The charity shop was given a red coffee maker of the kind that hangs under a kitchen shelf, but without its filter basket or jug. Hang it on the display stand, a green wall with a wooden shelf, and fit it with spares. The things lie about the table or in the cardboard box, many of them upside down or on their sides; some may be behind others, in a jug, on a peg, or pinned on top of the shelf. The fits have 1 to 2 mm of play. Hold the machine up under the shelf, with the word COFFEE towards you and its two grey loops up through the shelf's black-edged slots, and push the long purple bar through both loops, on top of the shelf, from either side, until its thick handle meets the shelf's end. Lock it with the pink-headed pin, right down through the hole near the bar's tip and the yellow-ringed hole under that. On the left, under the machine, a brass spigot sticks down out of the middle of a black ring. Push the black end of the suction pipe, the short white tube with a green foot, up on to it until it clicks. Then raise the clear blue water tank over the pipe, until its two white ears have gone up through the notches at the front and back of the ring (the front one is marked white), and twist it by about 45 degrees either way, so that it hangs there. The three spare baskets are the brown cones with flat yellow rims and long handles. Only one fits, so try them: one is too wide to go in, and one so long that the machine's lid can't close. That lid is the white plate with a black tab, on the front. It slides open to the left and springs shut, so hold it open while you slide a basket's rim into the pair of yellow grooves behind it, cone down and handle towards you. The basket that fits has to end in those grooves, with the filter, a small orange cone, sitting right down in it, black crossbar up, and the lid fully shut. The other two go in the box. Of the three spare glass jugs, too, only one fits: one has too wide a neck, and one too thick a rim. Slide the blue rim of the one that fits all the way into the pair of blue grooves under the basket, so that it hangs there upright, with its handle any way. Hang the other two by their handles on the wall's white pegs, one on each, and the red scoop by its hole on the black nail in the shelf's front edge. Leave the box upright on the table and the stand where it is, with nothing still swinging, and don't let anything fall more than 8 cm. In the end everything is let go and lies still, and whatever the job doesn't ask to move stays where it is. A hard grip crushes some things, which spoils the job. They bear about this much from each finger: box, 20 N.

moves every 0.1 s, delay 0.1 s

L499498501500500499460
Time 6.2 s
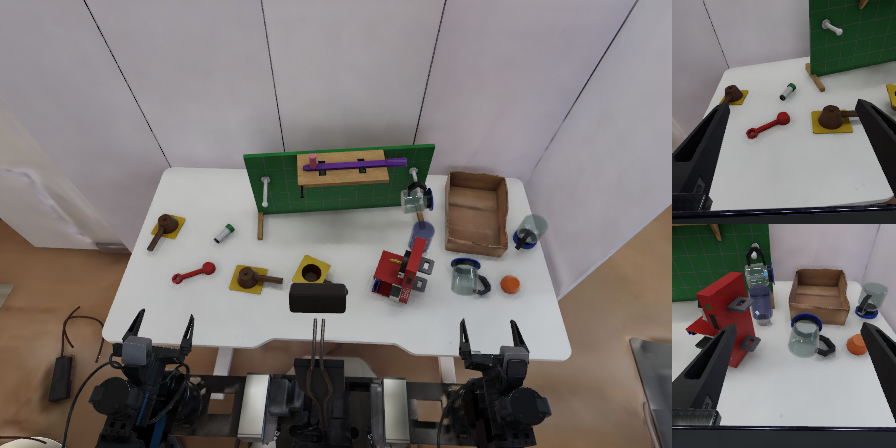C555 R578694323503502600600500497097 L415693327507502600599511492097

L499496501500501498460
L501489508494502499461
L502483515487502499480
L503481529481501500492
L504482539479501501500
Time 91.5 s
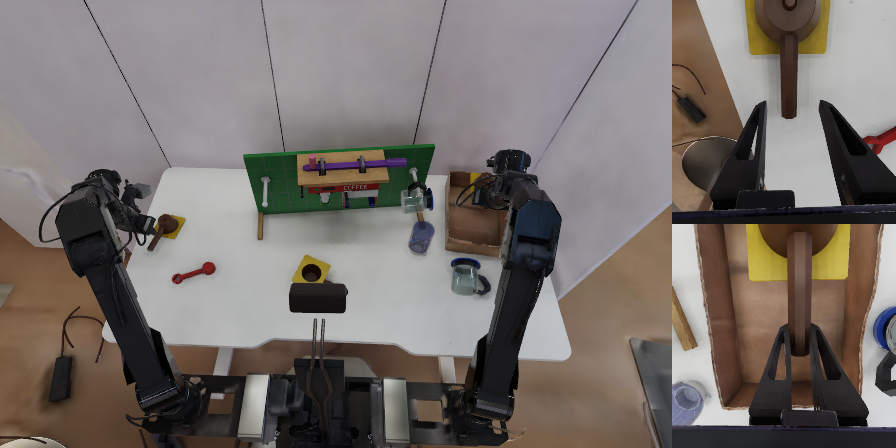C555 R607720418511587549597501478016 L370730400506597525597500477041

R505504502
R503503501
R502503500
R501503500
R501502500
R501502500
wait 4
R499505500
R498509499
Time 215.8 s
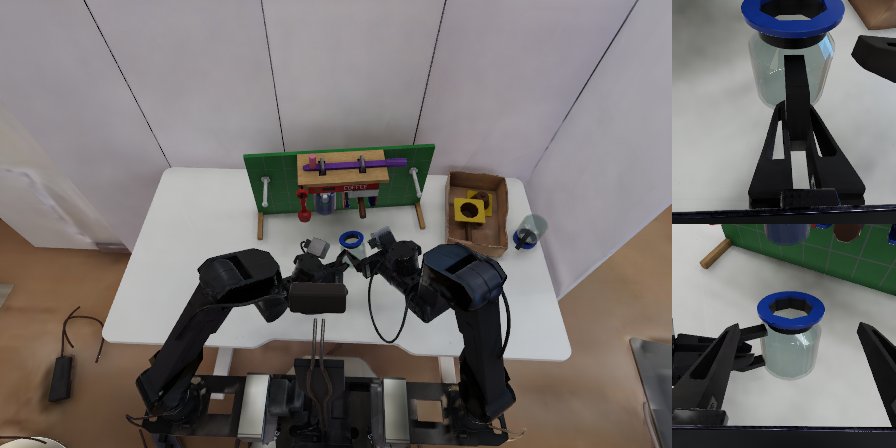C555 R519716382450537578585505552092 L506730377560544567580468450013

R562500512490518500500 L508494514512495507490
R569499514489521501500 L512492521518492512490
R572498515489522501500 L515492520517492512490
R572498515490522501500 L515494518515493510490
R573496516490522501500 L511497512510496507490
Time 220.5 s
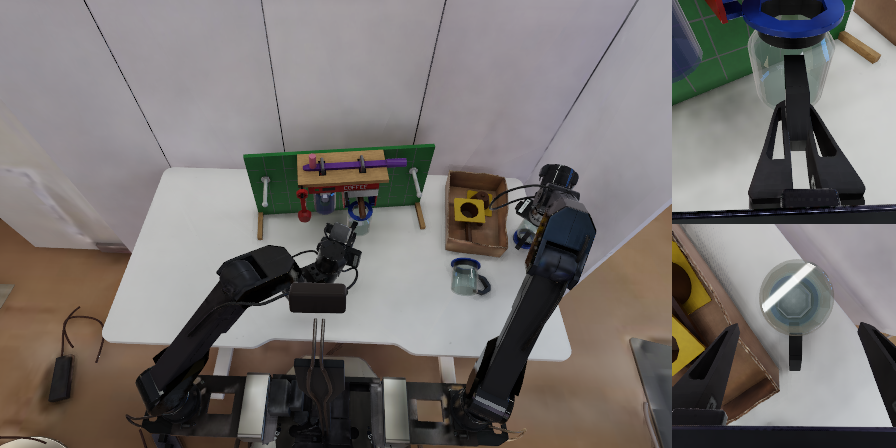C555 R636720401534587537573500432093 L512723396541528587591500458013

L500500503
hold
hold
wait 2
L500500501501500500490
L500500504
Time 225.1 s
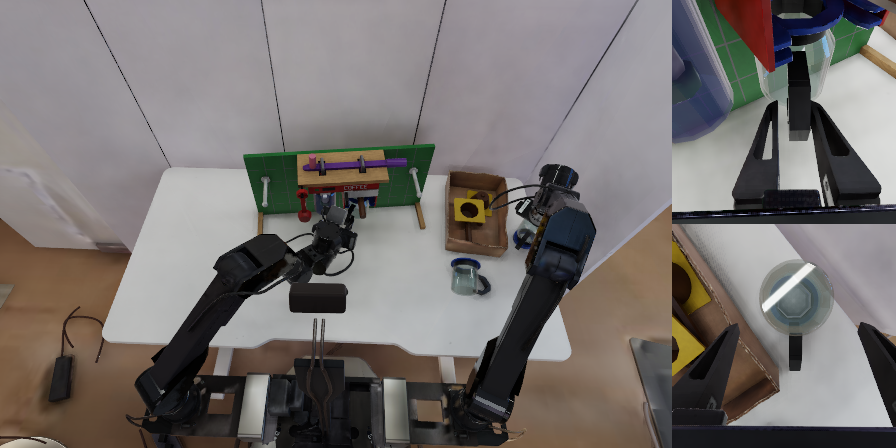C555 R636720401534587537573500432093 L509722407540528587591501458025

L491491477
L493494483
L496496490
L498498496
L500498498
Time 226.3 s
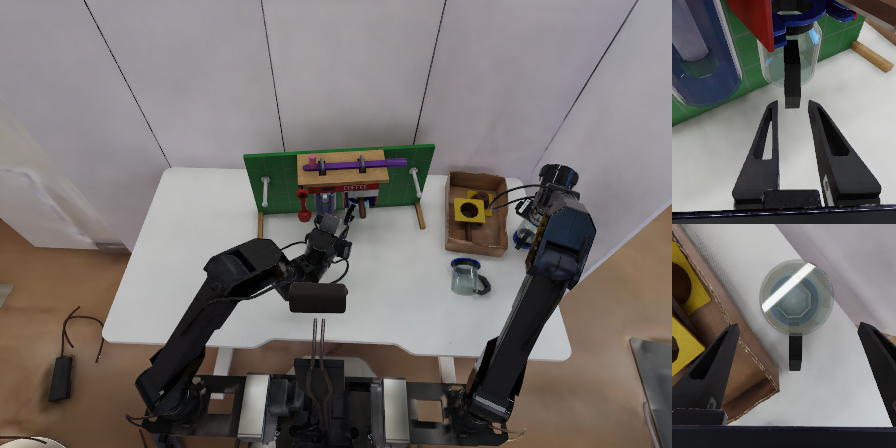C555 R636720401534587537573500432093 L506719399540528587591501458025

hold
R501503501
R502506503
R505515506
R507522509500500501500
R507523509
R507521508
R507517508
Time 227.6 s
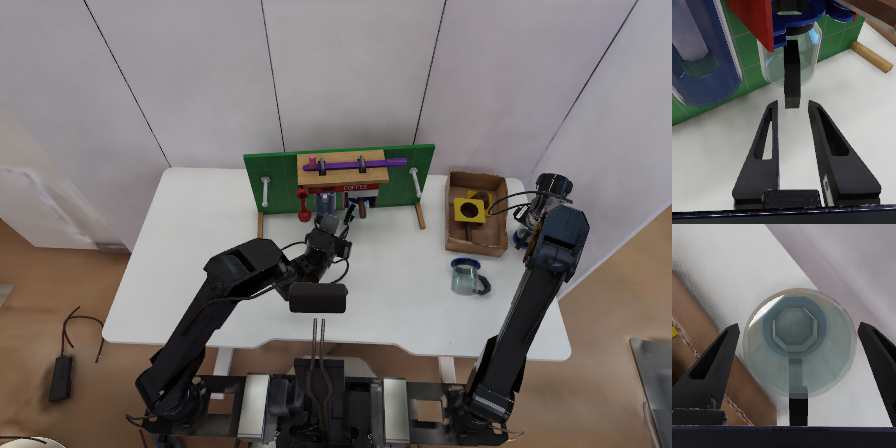C555 R642734406534587536572500431086 L506719399540528587591501458025

R500499501500499500460
R500499500500500500460
R500499501500500500460
R500499501501500500460
R500495501
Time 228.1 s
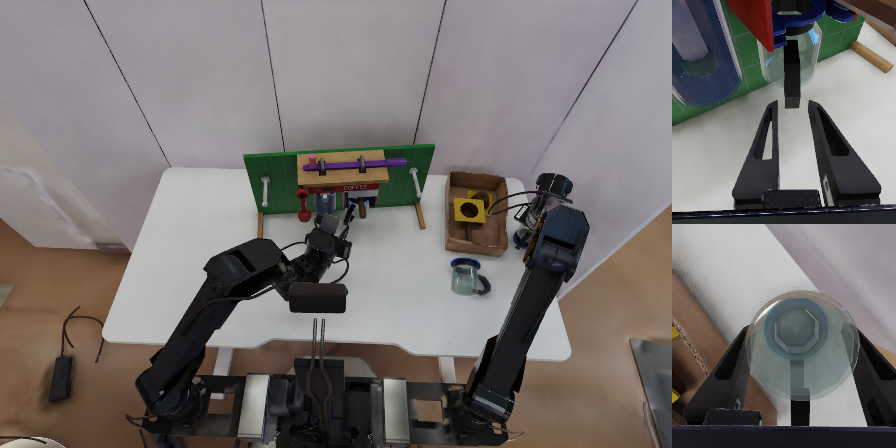C555 R642734407534587536573501431068 L506719399540527587591501458025

R500490500
R500483499
R500474500
R502473503
R502477505503500499490
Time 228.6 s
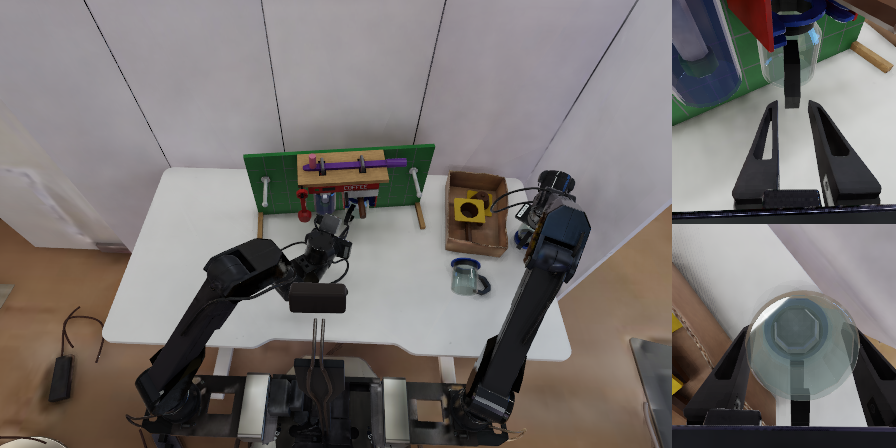C555 R641730406532588534573500431068 L506719399540527587591501458025

R501487503
R501493502
R500495501
R500496501
R500496501
R500496501
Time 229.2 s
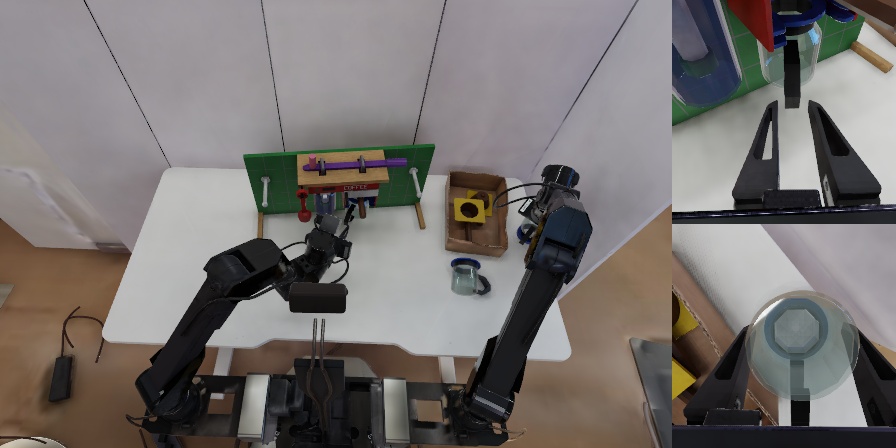C555 R641726406533588535573501431068 L506719399540527587591501458025

R500497501
hold
hold
hold
hold
R500496499500501501490 L501501499500502501540
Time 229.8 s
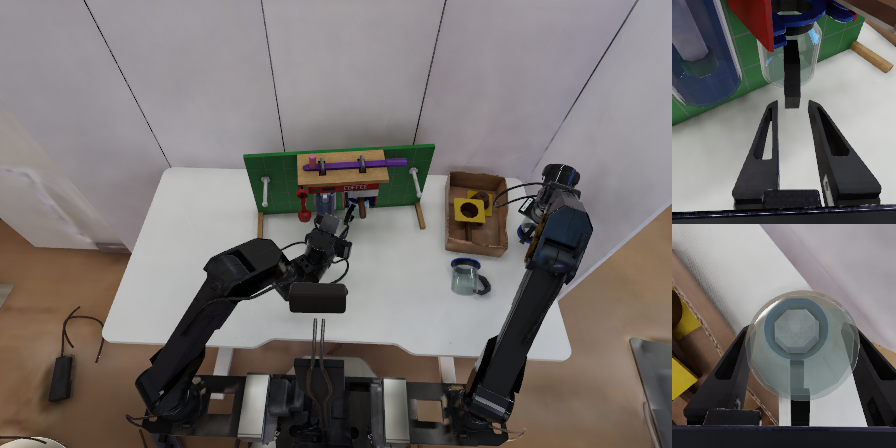C555 R642726406533587536573501431068 L506719399540527587591501458025

R499492497501502503490 L502501497501504503540
R493476491503505509490 L505502491504511512540
R488462485505508515490 L509503485506517519527
R469456489506509519490 L511504480508522524515
R452458493505510522490 L514504476510525528505
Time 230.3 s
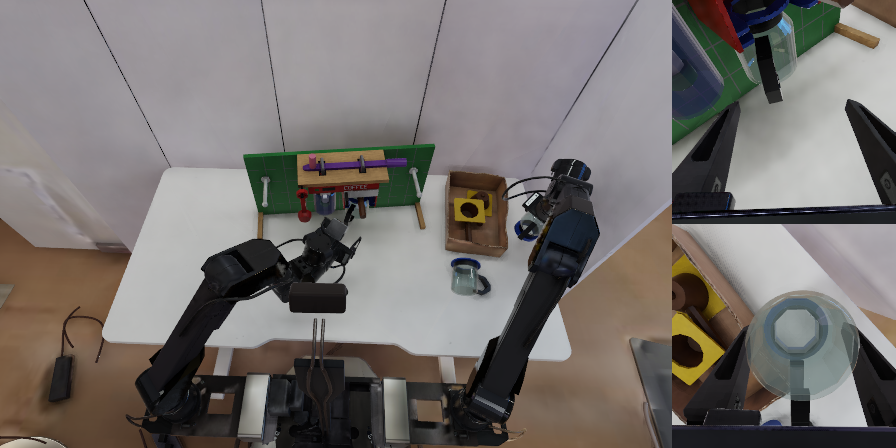C555 R636716403521590537564516425068 L509719395550530581579521443083

R436476498501506523490 L514504476509525527500
R430489502499504522490 L514502477509524525500
R428503500494504522490 L510501483507519520500
R427509497491503522490 L510499486506515516500
R428516493487504523490 L506498492504510510500
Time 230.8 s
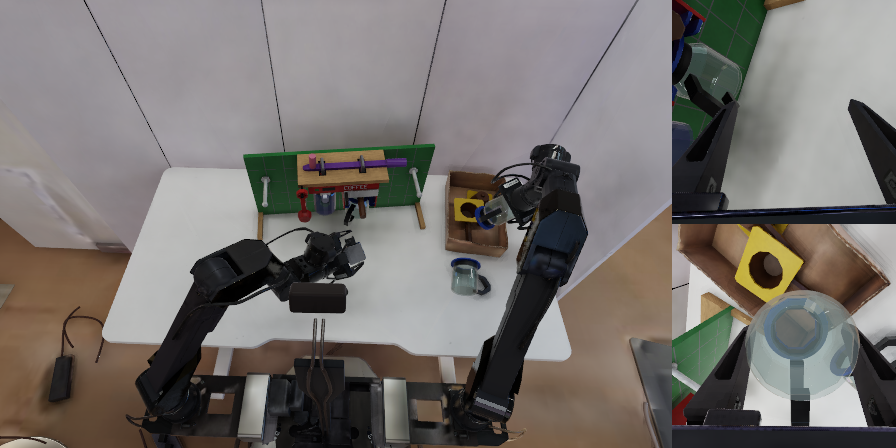C555 R605707402489592537541539417068 L515722384563545563534557425086

R430521490484505525490 L505498495502506505500
R432526486480507526490 L502499499501503503500
R433530484477508526490
R432529483477506522490
R432527483478504518490
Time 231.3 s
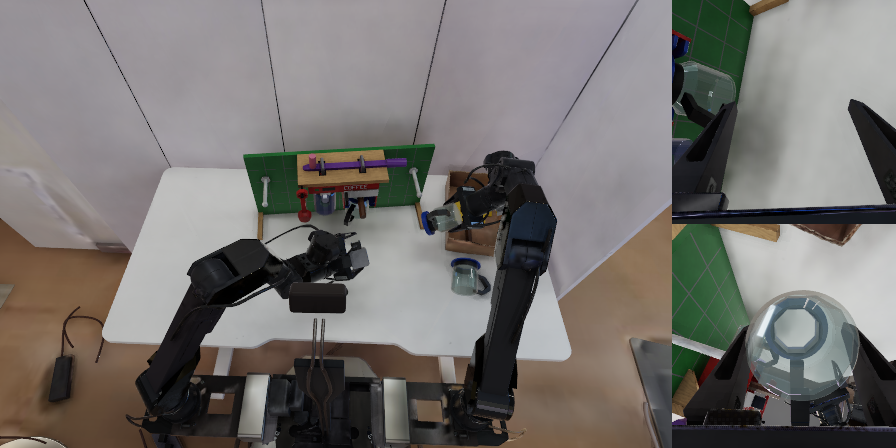C555 R571714399451585518511527404068 L516722382564549560525560424086

R434523482479502513490
R437520480481501510490
R448516480484500507490
R459514480487499505490
R475510487491500503490
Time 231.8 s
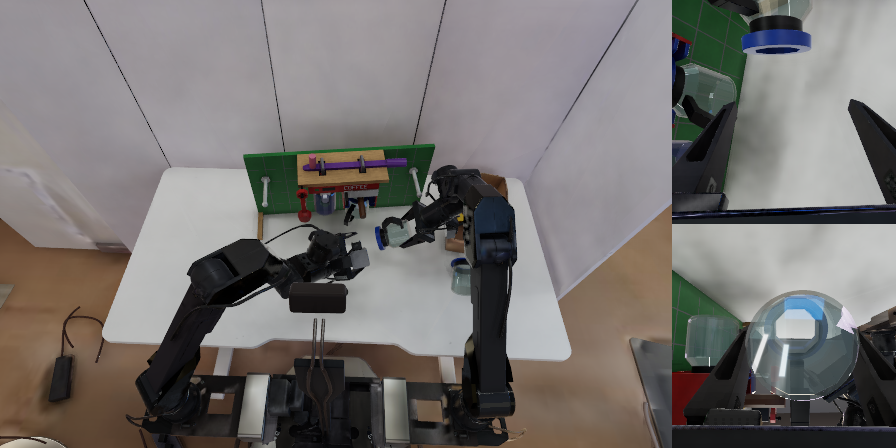C555 R541722392435576497503499400068 L516722382564549559524561424086

R487508491494500501490
R495506495496500501490
R498504496
R499504496
R499504496
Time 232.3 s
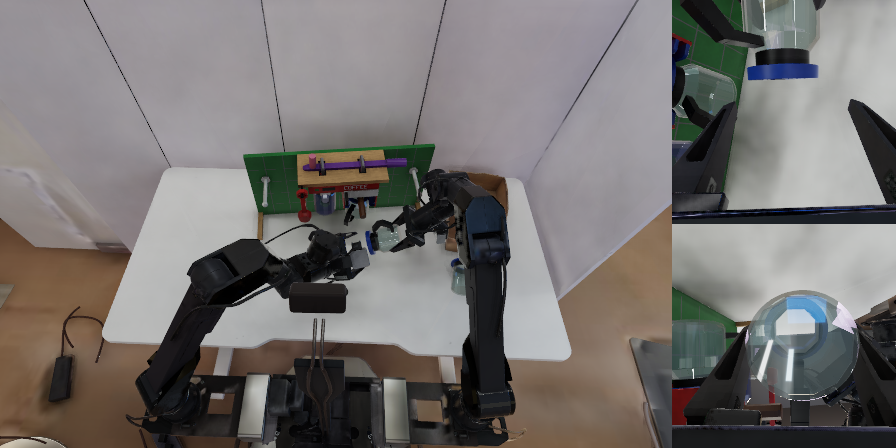C555 R536723390433574493503494400068 L516722382564549559524561424086

R499504497
R499504497
R499503497
R500502498
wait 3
L503503503
L506507506
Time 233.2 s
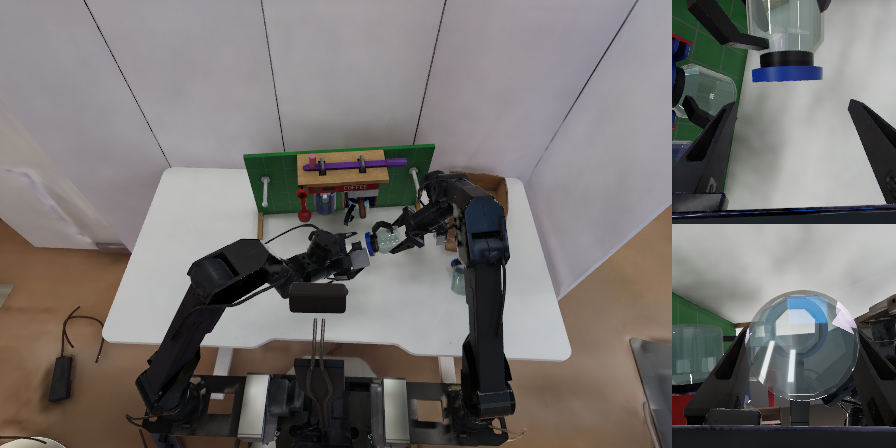C555 R536724389433574492503492400068 L516721382564548560524561424086

L513511513500500499500
L518517517499500499500
L517517516
L513515515
L512513513
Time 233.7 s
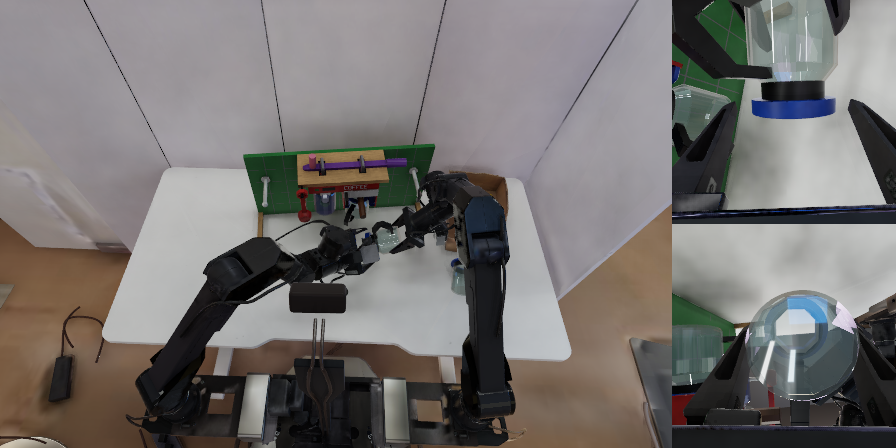C555 R536724389433574492503492400068 L524725388566547559524561425086

L511512513
L508511510
L505509507
L502506504499499499460
L500504502499499499460
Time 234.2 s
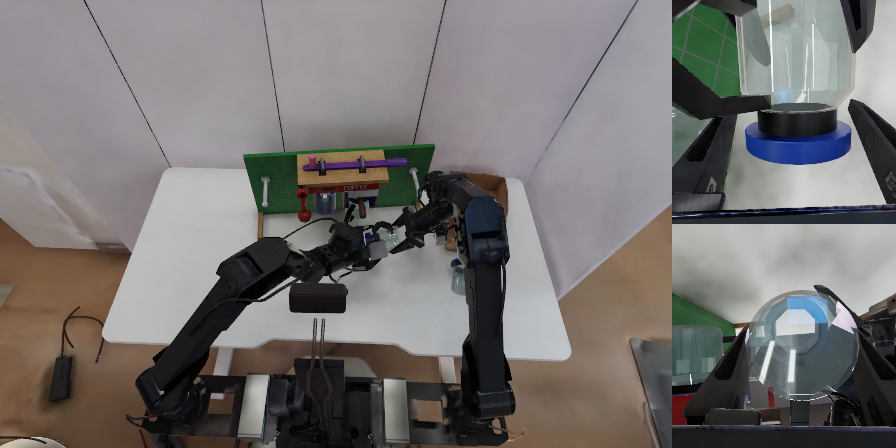C555 R536724389433574492503492400068 L528728392566547559525561425079

L499503501499499500460
L499503501499499500460
L499502501500499500460
L499502501500499500460
L499503501
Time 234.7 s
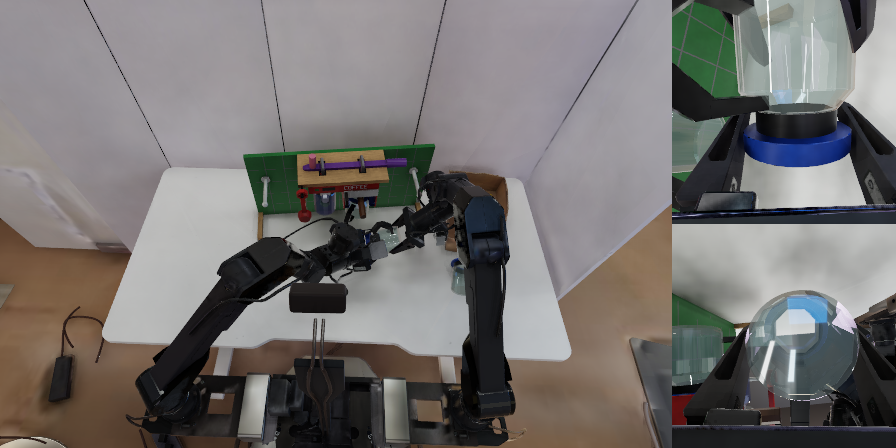C555 R536725389433574492503492400068 L529729392566547559525561425066

L499502500
L499502500
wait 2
R499499500500500500516
R500499500500500500516
R500500500500500500513
L501496500
L502491501
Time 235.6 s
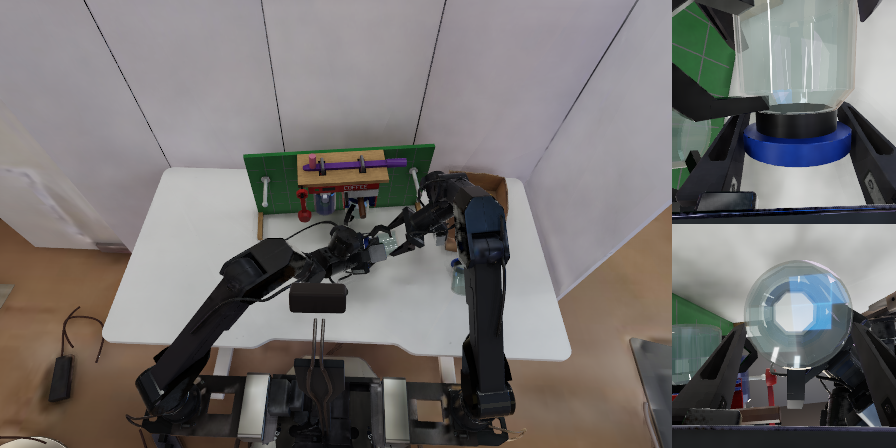C555 R536724389433573492503491400082 L528733392564550559523560423066

L503491501
L502493501
R503497501 L501496501
R506495502
R512487503
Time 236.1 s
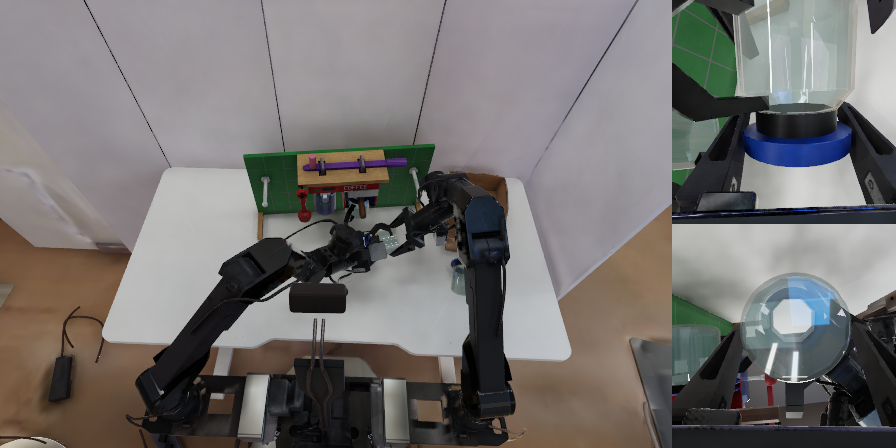C555 R536724388433573491503491400082 L528731392565548559524560424066

R518481504
R520480505
R520482505501501499500
R514489504
R508495503
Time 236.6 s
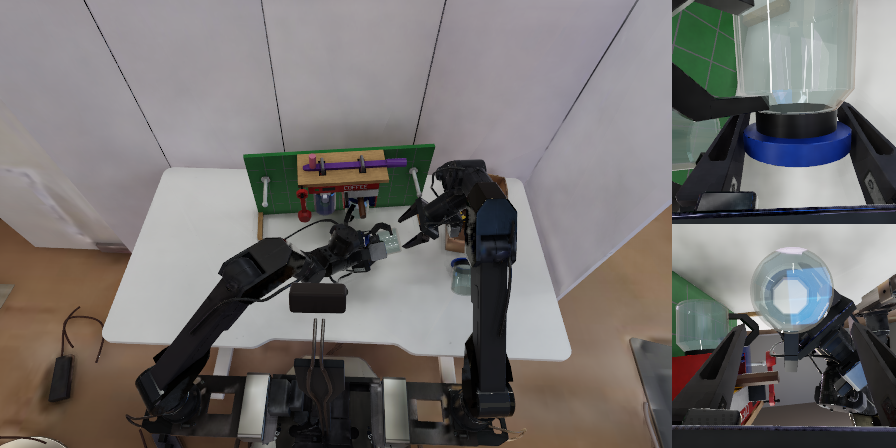C555 R544714389433574492503492400082 L528731392565548559524560424066

R503500501
R501501501
R501501501
R501502500
R501502500
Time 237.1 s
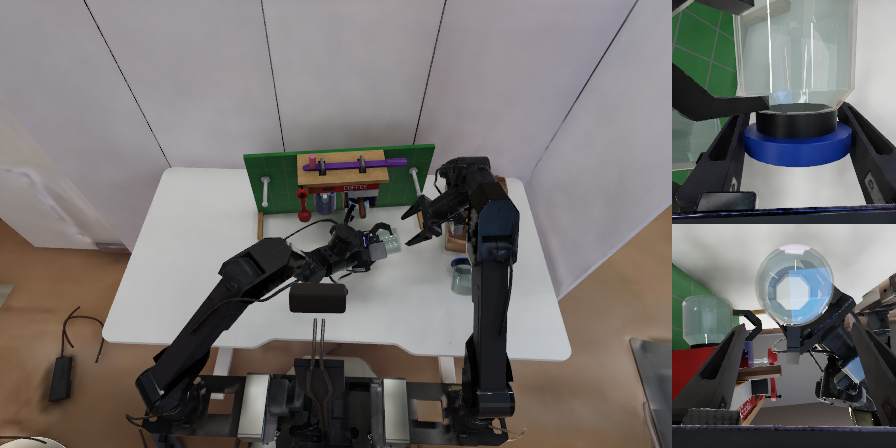C555 R545713390433574492503492400082 L528731392565548559524560424066

hold
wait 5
R505500499500500500514 L497497498
R508500499500501500514 L493494496501501501490
R525501496500504499507 L476488491501501504490
R539501492500506499500 L460485486501502507490
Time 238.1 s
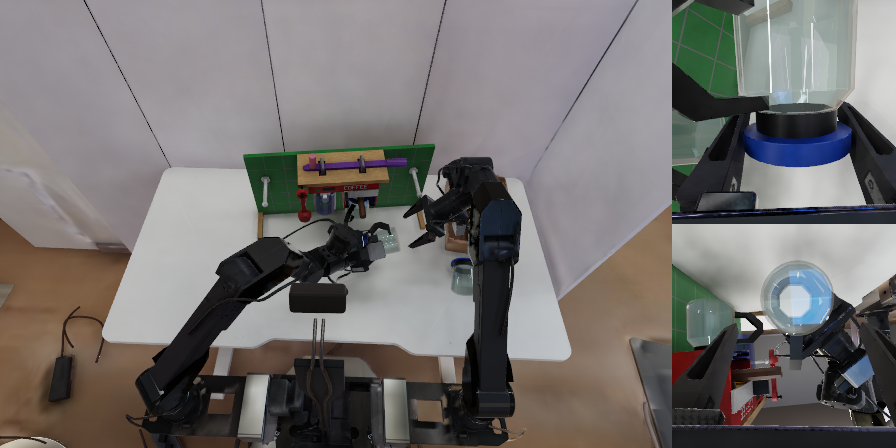C555 R548714390433574493503492400095 L526729392565548559524561425066

R554503486501509499500 L444485487502501509490
R561505483502510498500 L434488490502500510490
R562511475502510498500 L428497496500498511490
R559514472504509498500 L426504500499497511490
R553517469504509497500 L426509497497498510490
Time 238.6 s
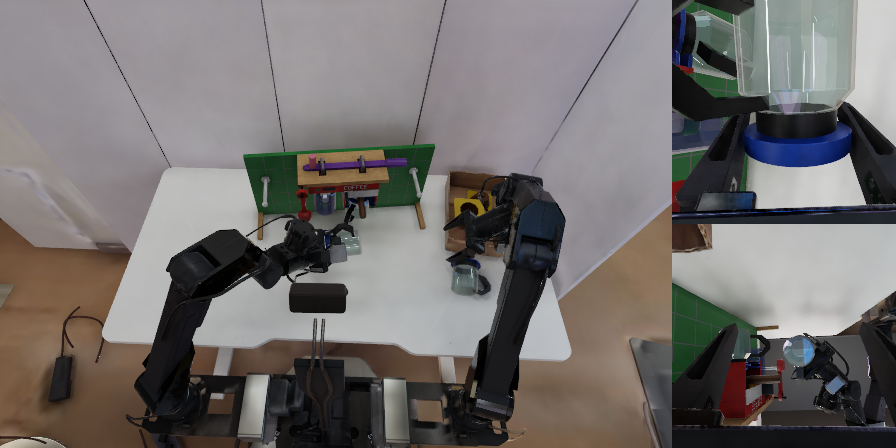C555 R578720380436576505489497401095 L494723388556557561512567427066

R548519469505509497500 L426509493496498509490
R537518473505507497500 L428506496497498507490
R528516477505506497500 L429504500497498506490
R515509486504503498500 L438500519499498505490
R507504491 L446497535502498503490
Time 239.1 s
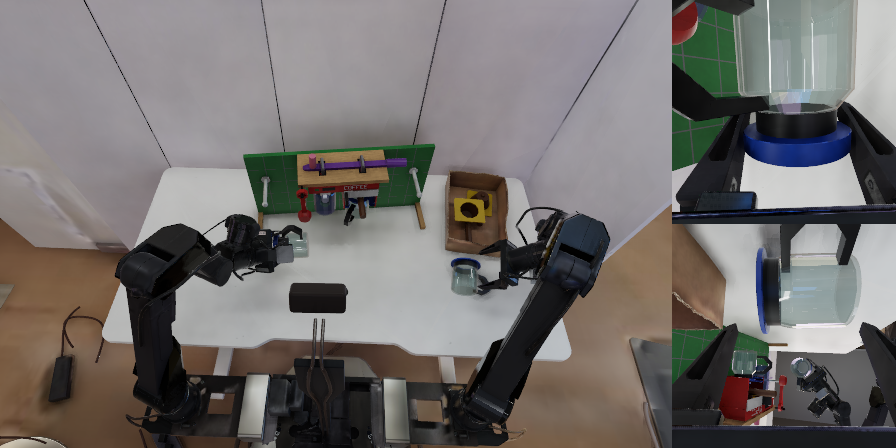C555 R594728369441579518479506402095 L463725388549564559505566425066

R503501497 L460496539503497502490
L468500532502497502490
L483503517
L490504509
L496505502
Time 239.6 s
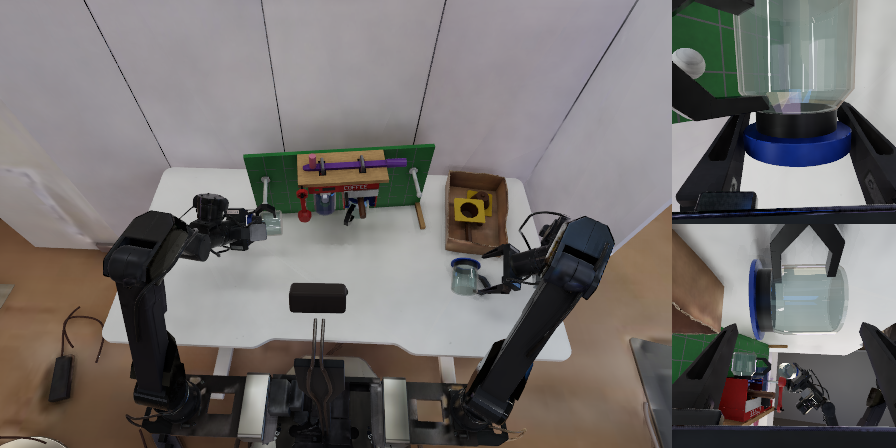C555 R595729368441579518478507403095 L447722403545562564506570429066

L499505500
L501505498
L501505498
L501505497
L501505498
L501504498
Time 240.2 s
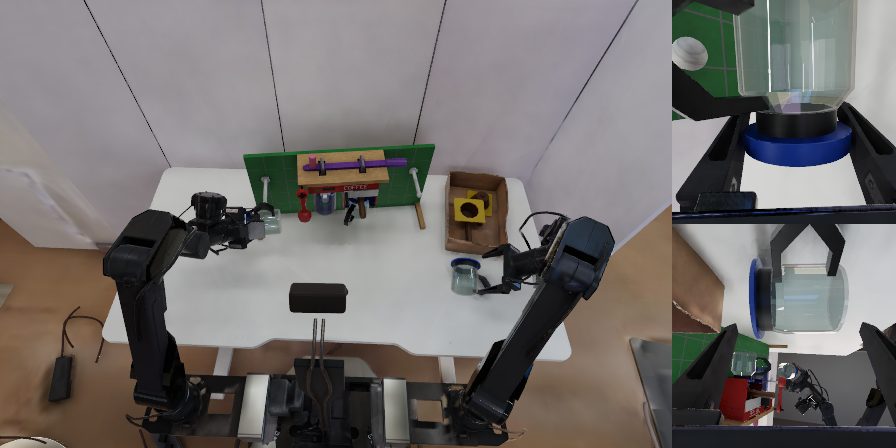C555 R595729368441579519478507403095 L446722404545562564506569428066

L501503499
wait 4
L500499502501500500490
L500497505
L500496512
L499496518502500500490
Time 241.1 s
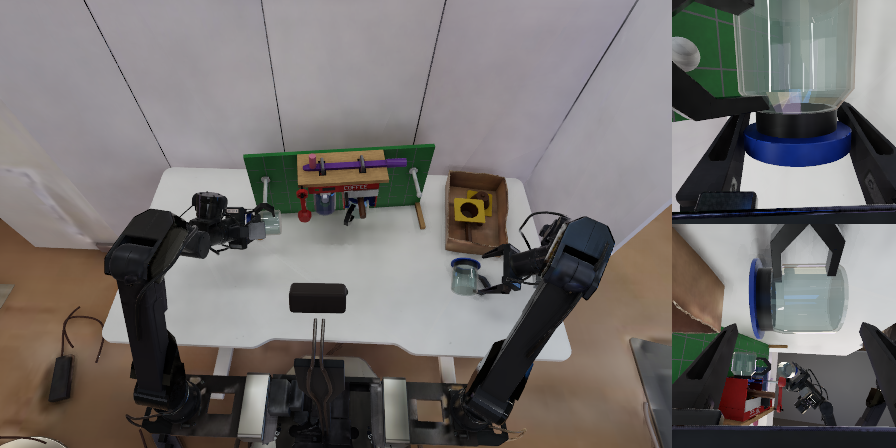C555 R595729368441579519478507403095 L447722405546563563505569428066

L498497521
L497500521
L497501519
L497501518
L497505511
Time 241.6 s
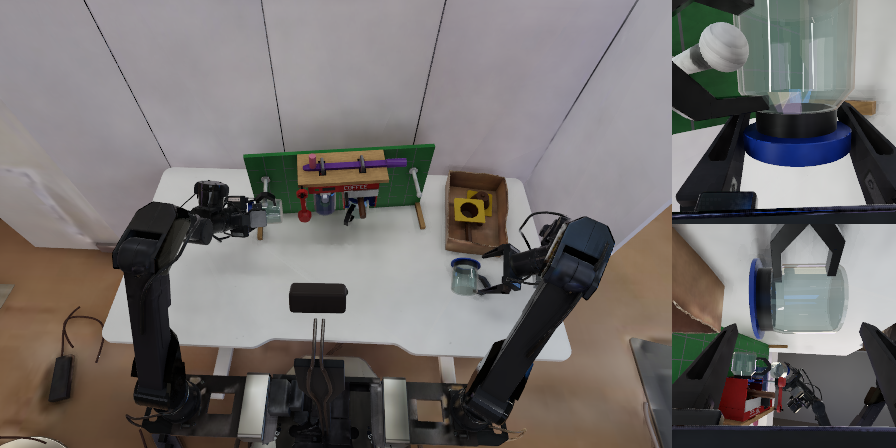C555 R595729368441579519478507403095 L446722414546562564505570429066

L498509505
L499509501
L499508499
L499504499
L499502499
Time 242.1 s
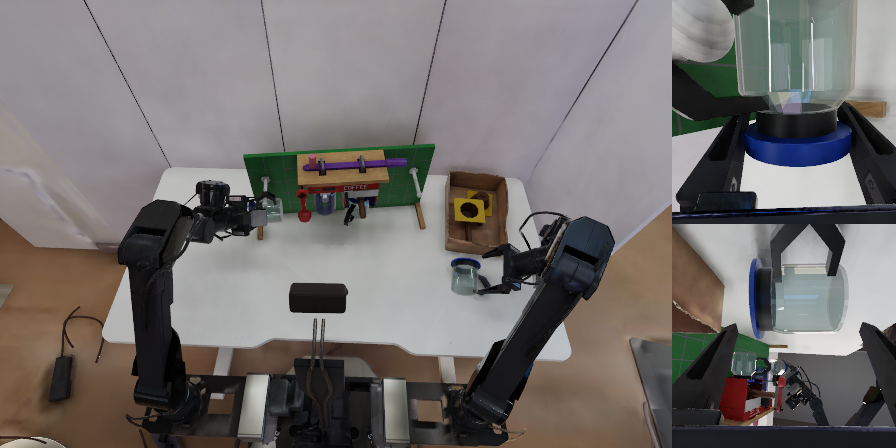C555 R595729368441579519478507403095 L446725416546561564505571429066

hold
hold
hold
L499502500
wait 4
L500500500500500500514
L500500500500500500514
L500500500500500500511
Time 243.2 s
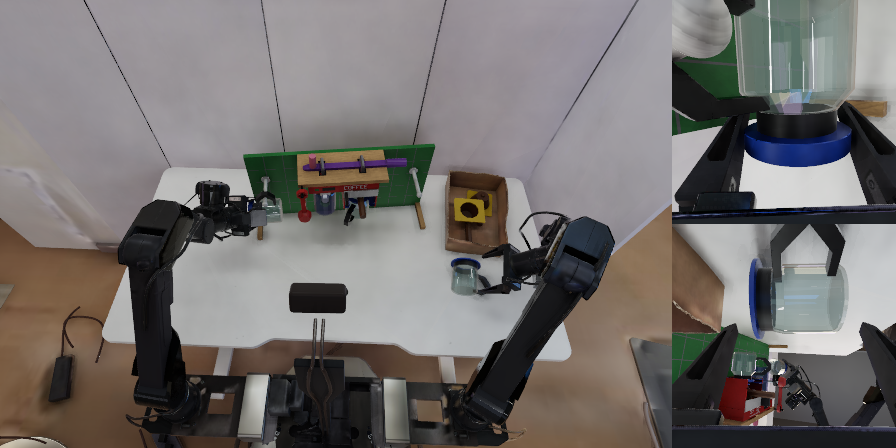C555 R595729368441579519478507403095 L446725416546561565505571430072

hold
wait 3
L499498497
L497495495
L494490491
L490486487
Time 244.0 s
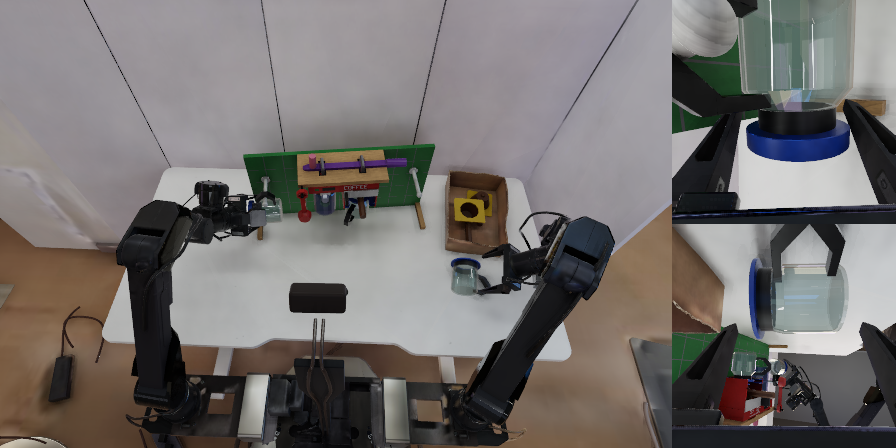C555 R595729368441579519478507403095 L445724415546561565505571430078

L488484484
L488483483
L491488488
L494492492
L497497496
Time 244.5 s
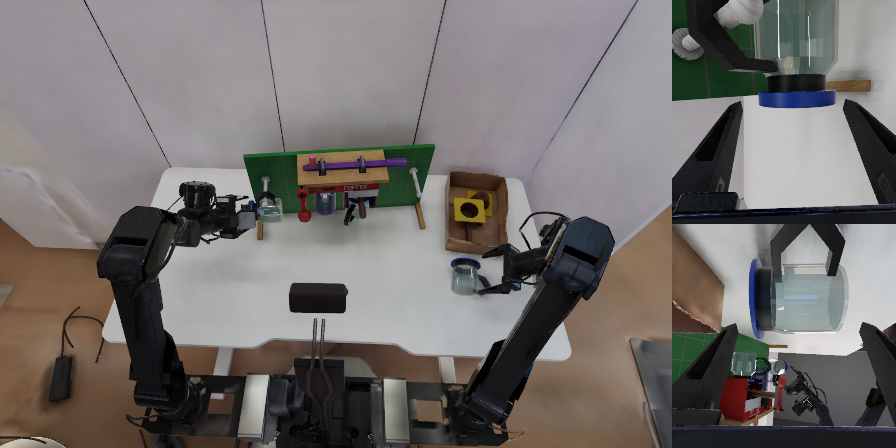C555 R595729368441579519478507403095 L441717409546560565505571430078

L499500498
hold
hold
R497502501
R494505501
R487512502
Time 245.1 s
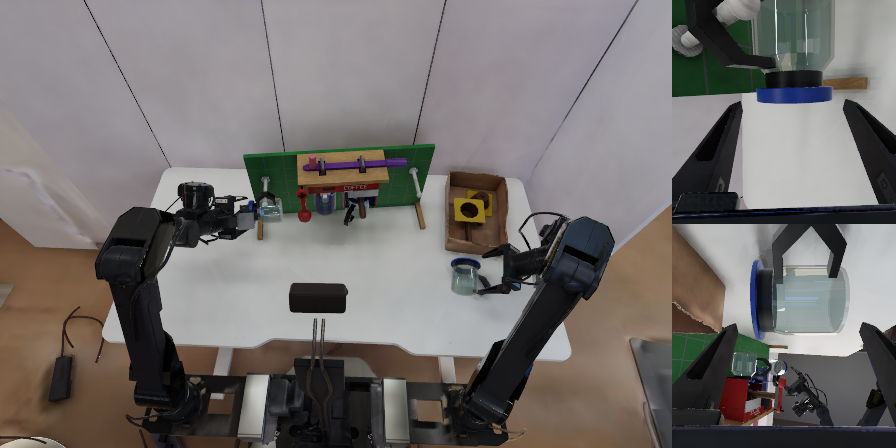C555 R595729368442579519478508403095 L440717408546561565505571430078

R481518503
R480519502
R483517502
R486516502
R487517502
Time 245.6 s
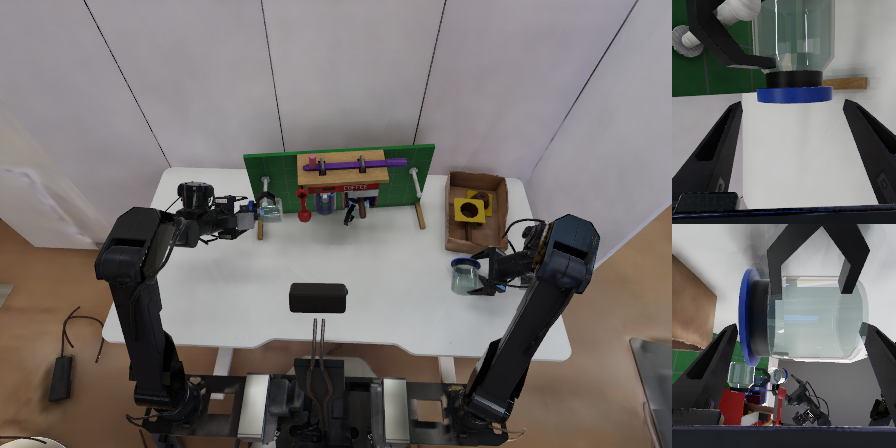C555 R588737370443580520478509403095 L440717408546561565505571430078

R489513500
R492509500
R495505500499500500460
R497503500499500500460
R498502499499500500460
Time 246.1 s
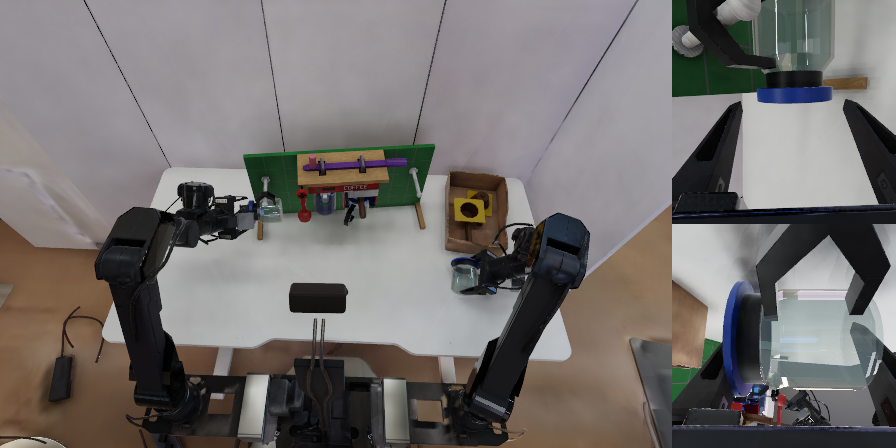C555 R586740371443579520478508403081 L440717408546561565505571430078

R498501499499500501460
R498501499500500501460
R498502499500500500460
R499497500
R499492501
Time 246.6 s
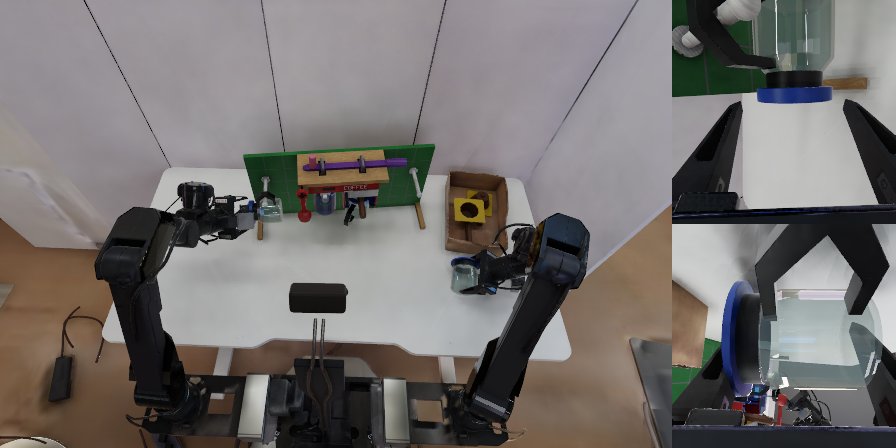C555 R586740370443579520478508403080 L440717408546561565505571430078

R499482501
R501475502
R502476504
R502483505
R501491503
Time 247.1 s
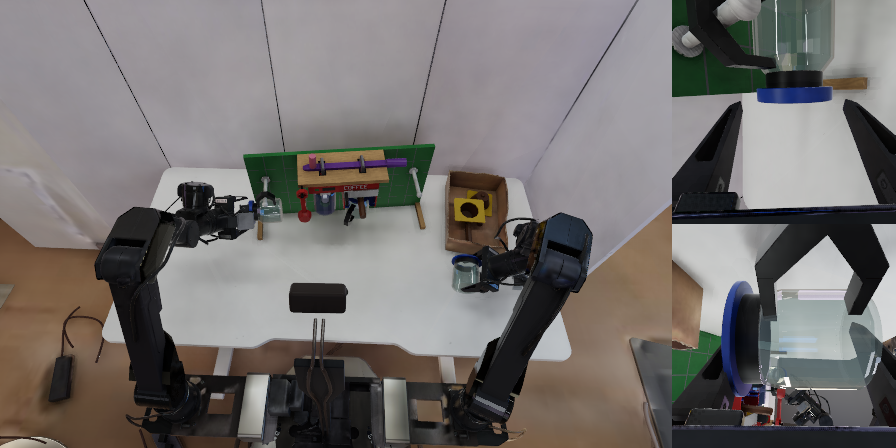C555 R585734369442580517478506403080 L440717408546561565505571430078

R501495503
R501496503
R501496503
R501496503
R501496503
R501496502
R501497501
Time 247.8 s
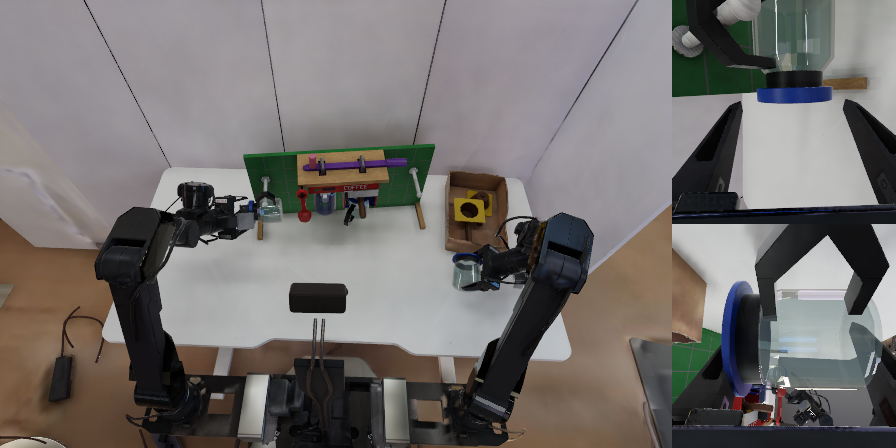C555 R585733370442580518478506403080 L440717408546561565505571430078

hold
hold
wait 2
R499500500502497499490
R498499499504495497490
R496495499512487491490
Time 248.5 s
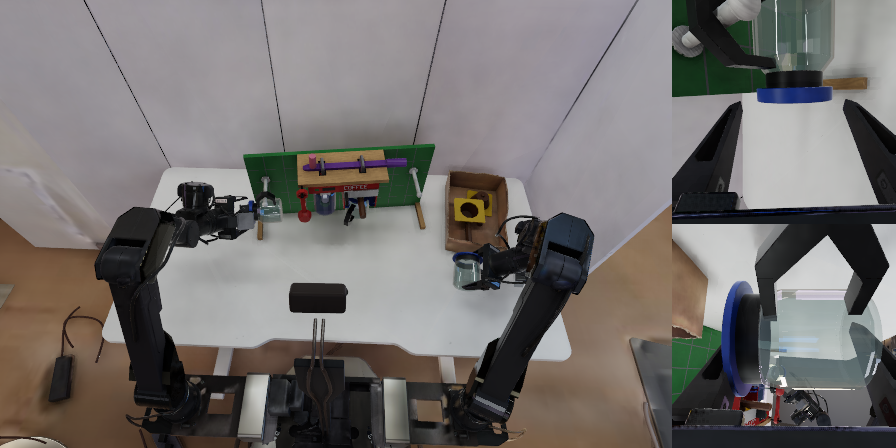C555 R585732370443580519480509402080 L440717408546561565505571430078

R492492498519479486490
R488489496523475483490
R486488495526472481490
R484490493528472479490
R483493492528473477490
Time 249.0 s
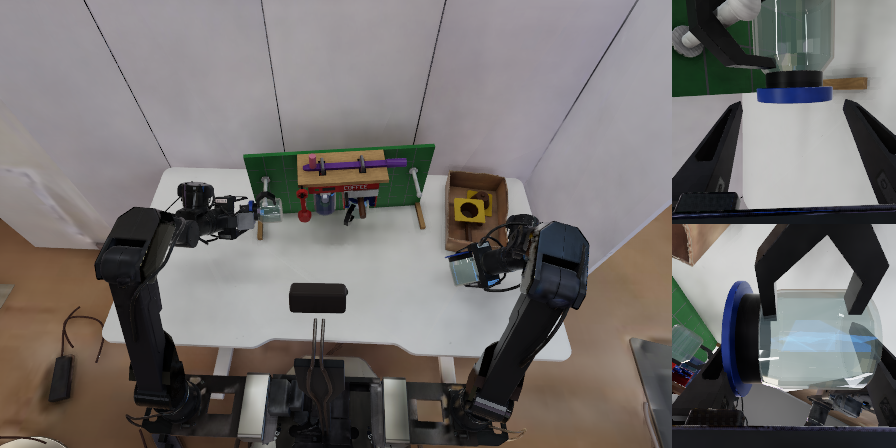C555 R581728371457585531528545415080 L440717408546561565505571430078

R481497495528475476490
R479500500529476476490
R475501512529477475490
R473500521529479474490
R468496537530480474490
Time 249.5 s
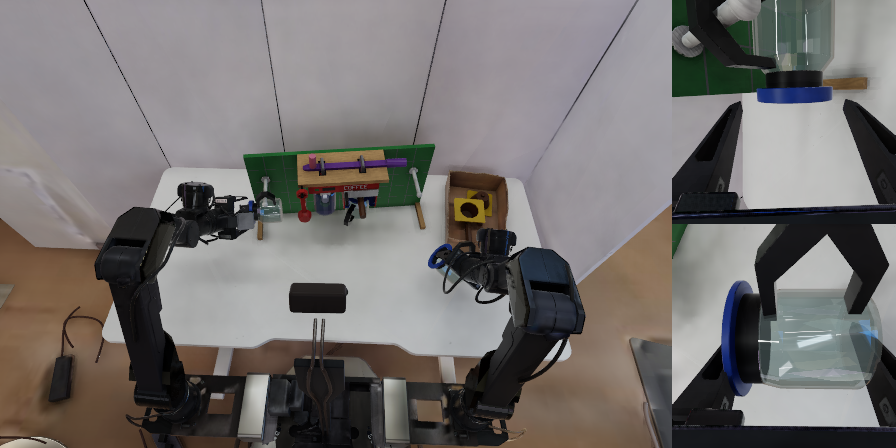C555 R572725374476576560580551467080 L440717408546561565505571430078

R465494549531483474490
R466495557531488475490
R468495560531491477490
R477500551525496481490
R485501543521500486490
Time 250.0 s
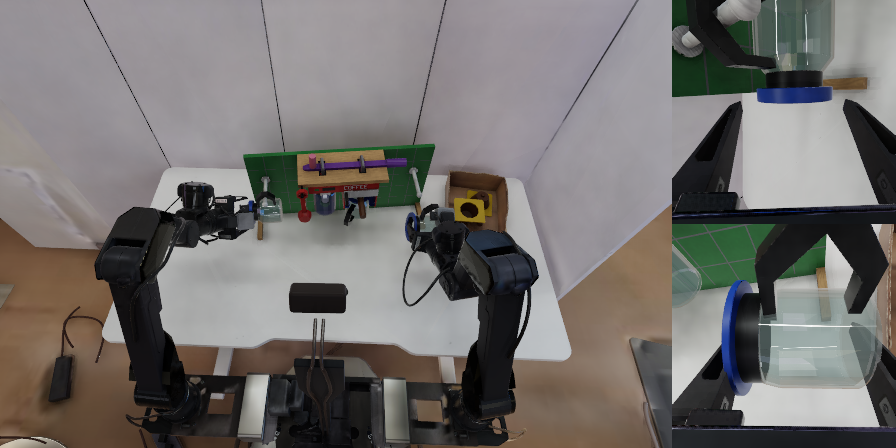C555 R559719401488541590599513508080 L440717408546561565505571430078

R492503526513501491490
R496501514508501496490
R499500505504501498490
R500499503
hold
